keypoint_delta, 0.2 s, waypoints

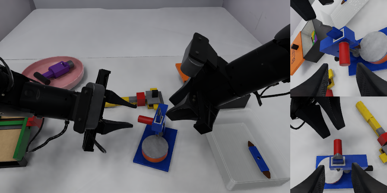R 60 277 274, -67 71 20, 28 -1 96, 33. L -36 318 290, 86 47 23, -21 71 -68, 35. Camera 427, 0 67 74, 100 0 0

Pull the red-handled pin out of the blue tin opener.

R500500500499500496501500504 L500501498503495499501502494
